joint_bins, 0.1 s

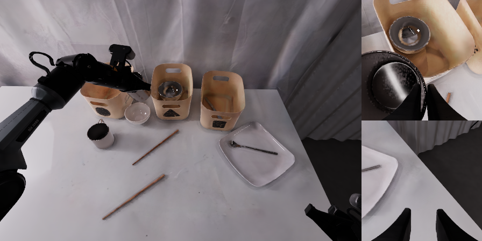R joints -43 31 -25 0 41 0, 155 -409 204, 62 -46 -63, -58 -81 2, 25. L joints -17 117 -113 -18 49 14, 526 95 254, 58 -39 -71, -44 -89 12, 5. Camera 86 -47 638, 61 1 -80, 2 -100 0

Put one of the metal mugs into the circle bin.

128 128 128 128 128 128 67 135 138 113 127 124 116 0
